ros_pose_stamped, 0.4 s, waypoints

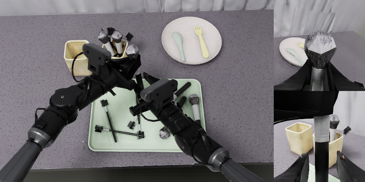R 407 -1 176, 81 56 -17, 57 -82 -4, 36. L 430 16 238, 69 -71 -18, -63 -70 33, 18. Camera 8 -2 857, 47 1 -88, 1 -100 -1
right_pose: {position: {x: 0.4066, y: -0.0015, z: 0.1762}, orientation: {x: -0.732, y: -0.215, z: -0.613, w: 0.205}}
right_gripper: {position: 0.0358}
left_pose: {position: {x: 0.4295, y: 0.0160, z: 0.2380}, orientation: {x: 0.748, y: -0.175, z: 0.539, w: 0.345}}
left_gripper: {position: 0.0184}

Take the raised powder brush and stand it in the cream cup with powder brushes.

right_pose: {position: {x: 0.3787, y: -0.0451, z: 0.1890}, orientation: {x: -0.739, y: -0.199, z: -0.615, w: 0.190}}
right_gripper: {position: 0.0364}
left_pose: {position: {x: 0.4490, y: 0.0598, z: 0.2786}, orientation: {x: 0.725, y: -0.193, z: 0.616, w: 0.239}}
left_gripper: {position: 0.0000}
